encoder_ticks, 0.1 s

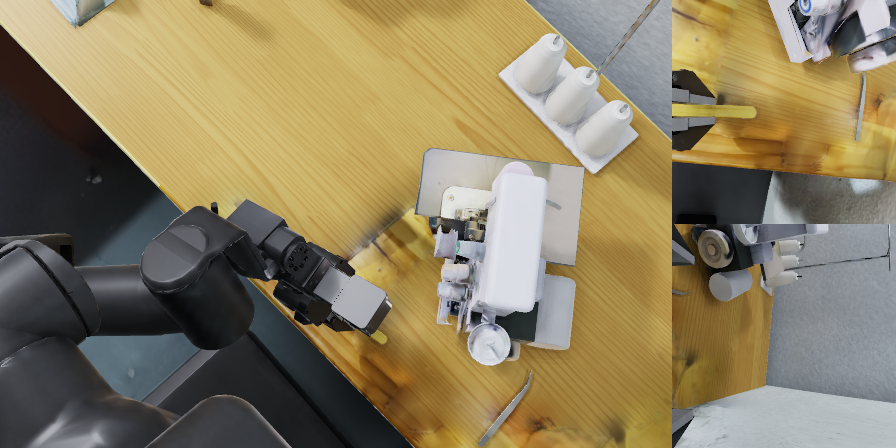R joints 69 -9 -7 -149 -8 2 4, 252 -226 169, 95 15 -28, 16 -99 2, 107. L joints 15 29 -30 -141 -49 58 -77, 249 88 45, 12 -48 -87, -97 -24 -1, 11. Camera 165 18 1053, 15 16 -98, 74 -67 0
2831,1947,1973,349,1962,2073,2099,107,2215,2382,1712,444,1490,2706,1172,11

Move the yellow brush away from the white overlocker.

2831,1947,1973,349,1962,2073,2099,107,2233,2392,1743,440,1509,2693,1176,0
